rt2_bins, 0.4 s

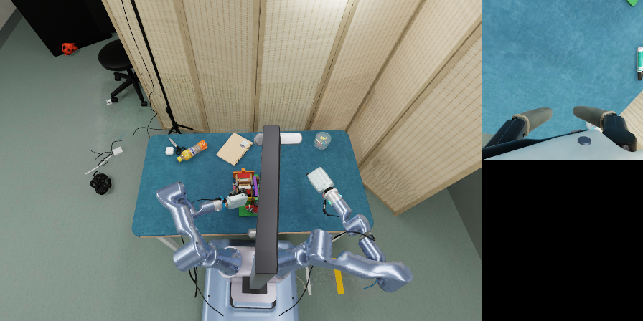R 366 -303 270, 32 -4 -95, 80 55 25, 24, tips -6 73 133, -4 121 140, -12 86 85, -30 86 81, -49 91 78. L 376 69 129, 85 -4 -52, -11 -99 -12, 32, tips -8 68 135, -6 123 142, 5 86 85, 23 87 81, 41 93 78. Camera -154 43 1403, 49 1 -87, -1 -100 -1

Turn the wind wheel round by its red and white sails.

0 128 128 128 128 128 128 184 128 128 128 128 128 128 128 128 128 128 128 128 128 128 128 151 129 147 128 128 128 179 128 128 128 128 128 128 128 128 128 128 128 128 128 128 128
